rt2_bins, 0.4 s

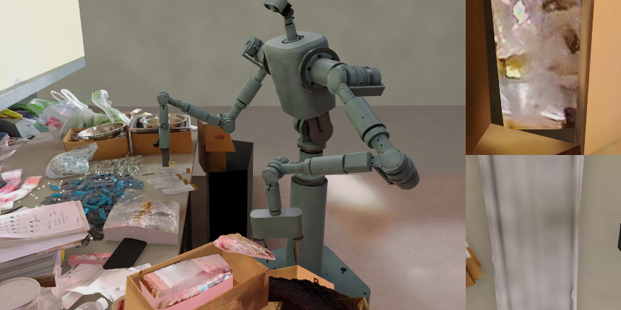R 531 -404 56, 1 1 -100, -21 -98 -1, 75. L 323 483 16, -18 -5 -98, -87 47 13, 88. Base. Head -6 55. Camera 872 1602 821, -30 -89 -34, -95 32 0

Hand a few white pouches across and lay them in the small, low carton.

0 126 128 104 128 129 128 39 128 128 128 128 128 128 0 128 128 128 128 128
